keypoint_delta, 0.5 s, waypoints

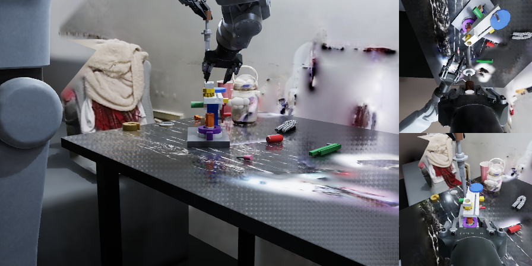R 42 116 1164, -17 60 78, 99 10 13, 44. L 20 -50 1247, 51 68 -52, 71 1 71, 22. Camera 304, 0 22 98, 100 0 0

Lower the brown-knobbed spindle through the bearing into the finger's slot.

R538469481477513474483523482 L500506500484500484516500516
